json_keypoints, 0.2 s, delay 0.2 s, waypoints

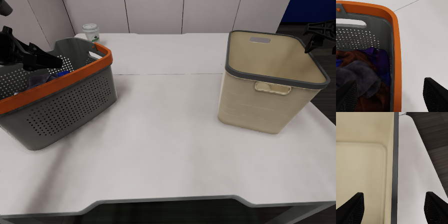R 426 -460 246, 59 -21 -78, -32 -95 1, 58. L 370 255 245, 66 -45 -60, -57 -82 0, 65. Camera -7 -17 424, 72 -3 -69, -3 -100 1
{"right": {"points": [355.9, -434.8, 340.1, 438.7, -423.0, 245.7, 413.7, -496.3, 246.5]}, "left": {"points": [290.9, 309.8, 316.8, 346.0, 220.2, 245.1, 394.1, 290.3, 244.8]}}

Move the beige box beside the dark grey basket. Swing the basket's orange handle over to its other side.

{"right": {"points": [384.3, -448.3, 299.6, 456.6, -439.2, 199.1, 436.3, -499.5, 199.2]}, "left": {"points": [352.2, 254.0, 281.4, 417.3, 176.7, 210.3, 448.9, 226.4, 209.7]}}
